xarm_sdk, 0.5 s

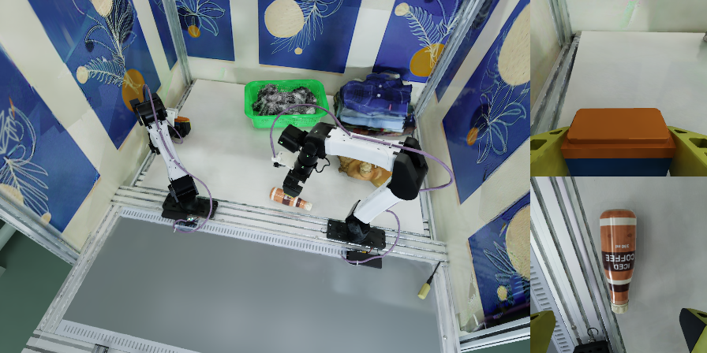R 93 -69 152, 4 19 -98, 97 -23 -1, 92. L 406 494 41, 95 -15 -26, -13 -99 7, 63. Camera -502 -85 981, 58 12 -81, 20 -98 0
right.set_servo_cartesian([92.9, -69.0, 151.9, -179.7, -11.2, 76.6])
right.set_gripper_position(839)
left.set_servo_cartesian([406.3, 493.5, 41.1, 165.7, -74.2, 6.0])
left.set_gripper_position(580)

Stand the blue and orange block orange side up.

right.set_servo_cartesian([92.9, -69.1, 151.9, -179.7, -11.2, 76.6])
right.set_gripper_position(841)
left.set_servo_cartesian([415.0, 492.7, 44.4, 173.7, -80.2, -4.6])
left.set_gripper_position(206)
